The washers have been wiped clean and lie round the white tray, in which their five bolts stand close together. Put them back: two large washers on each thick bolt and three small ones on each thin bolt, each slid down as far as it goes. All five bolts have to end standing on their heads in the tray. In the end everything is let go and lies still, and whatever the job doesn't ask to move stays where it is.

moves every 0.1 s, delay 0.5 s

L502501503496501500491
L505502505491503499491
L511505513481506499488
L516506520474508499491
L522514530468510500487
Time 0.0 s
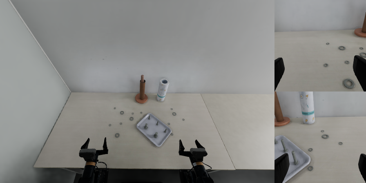C549 R584697314502524597600502498100 L435692316496517599600505503100

L526522535464511501491
L531535538463511502488
L533543539463511503491
L532552534466509503487
L530555529469509504491
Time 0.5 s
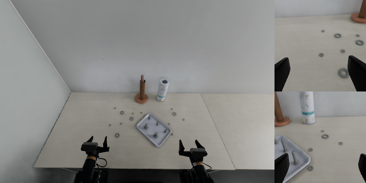C549 R584697314502524597600502498100 L439695320502539592600505496081

L527553520474507504487
L524549514478506503491
L518540509484504503500
L514534505488503502500
L510524502492502501500
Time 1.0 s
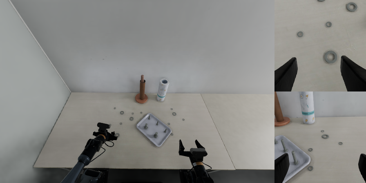C549 R584697314502524597600502498100 L451711335510580559598503479060

L507517502495501500500
L505508503
L504503504
L503501503
L503501503
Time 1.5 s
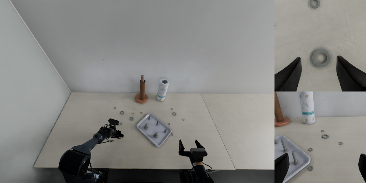C549 R584697314502524597600502498100 L458730339509594534595502470050

L503501503
L503501502
L502500502
L502500502
hold
